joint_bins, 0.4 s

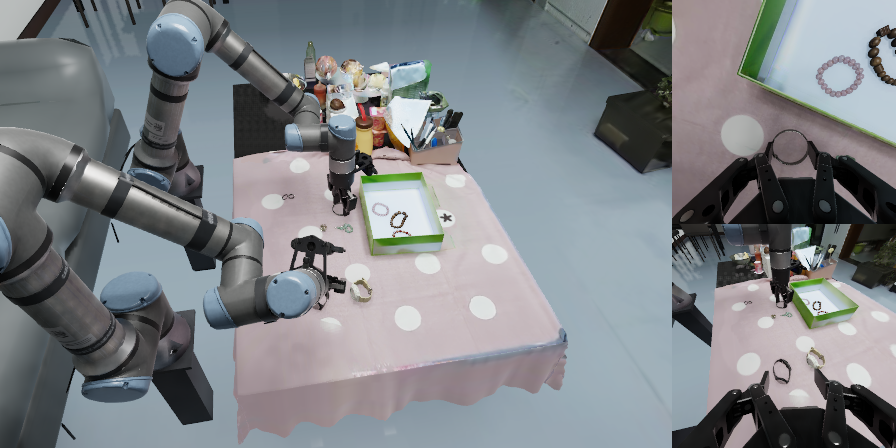R joints -95 -84 -136 -36 130 -70, 401 -291 165, 22 63 -74, 94 -34 0, 71. L joints -98 -114 -111 -44 90 -29, 523 89 10, 0 0 -100, 34 -94 0, 58. Camera 337 -904 996, 12 68 -72, 99 -17 0

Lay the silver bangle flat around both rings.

128 128 128 128 128 128 206 131 152 122 110 128 131 128
